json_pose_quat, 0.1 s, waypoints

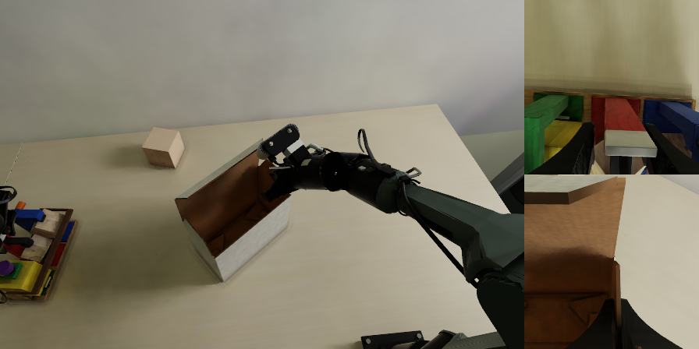R 371 -98 187, 53 40 -75, 60 -80 0, 2. L 309 506 100, 3 26 -96, 100 -8 1, 35. Camera 4 -34 723, 57 -5 -82, -9 -100 0
{"right": {"position": [0.371, -0.098, 0.187], "rotation": [0.112, -0.887, -0.298, -0.334], "gripper": 0.002}, "left": {"position": [0.309, 0.506, 0.100], "rotation": [0.085, -0.726, -0.675, -0.102], "gripper": 0.035}}

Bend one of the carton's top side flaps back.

{"right": {"position": [0.372, -0.097, 0.188], "rotation": [0.109, -0.888, -0.293, -0.336], "gripper": 0.000}, "left": {"position": [0.309, 0.492, 0.157], "rotation": [0.084, -0.727, -0.674, -0.099], "gripper": 0.036}}
